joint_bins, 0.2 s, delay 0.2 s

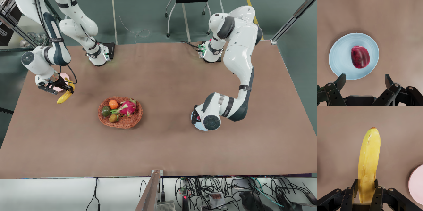R joints -5 -14 -11 -154 -6 142 10, 401 -632 167, 2 -3 -100, -35 -94 2, 35. L joints -12 45 -14 -68 17 87 79, 608 364 158, -35 29 -89, -90 17 41, 85. Camera 864 45 1050, -35 -2 -94, 2 100 -3

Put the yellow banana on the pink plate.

122 125 116 122 126 130 109 0 128 128 128 128 128 128 128 255
